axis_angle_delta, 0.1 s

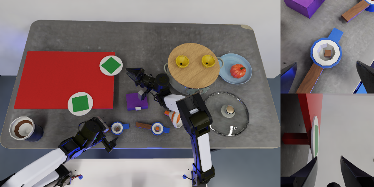R 471 24 132, 48 88 -1, 1 1 100, 32. L 195 106 69, 41 -49 -77, -76 -65 1, 87. Camera -1 -3 993, 38 -3 -92, -1 -100 3

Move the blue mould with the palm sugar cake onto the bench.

right position: 0.0 0.0 0.0; rotation: 0.07 0.80 0.59 0.1; gripper: 3.2
left position: 0.4 -0.4 -0.7; rotation: -0.55 -0.67 0.50 0.1; gripper: 8.8
